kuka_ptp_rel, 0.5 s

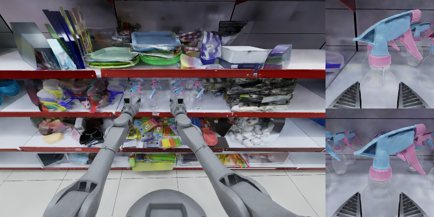R joints -37 3 -20 -74 6 -12 -20, 770 -73 67, 97 1 -25, 1 -100 0, 65. L joints 41 7 7 -81 -10 14 7, 773 235 65, 97 2 -26, 2 -100 0, 65. Camera 57 27 611, 75 0 -66, 0 -100 0

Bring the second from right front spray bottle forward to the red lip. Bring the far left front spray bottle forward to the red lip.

R: PTP_REL {A1 -3.38, A2 -0.51, A3 -0.67, A4 -3.97, A5 -0.40, A6 -0.58, A7 -0.71}
R: GRIP(55.9)
L: PTP_REL {A1 4.93, A2 1.33, A3 -1.07, A4 -5.71, A5 -0.68, A6 0.75, A7 -0.37}
L: GRIP(55.8)
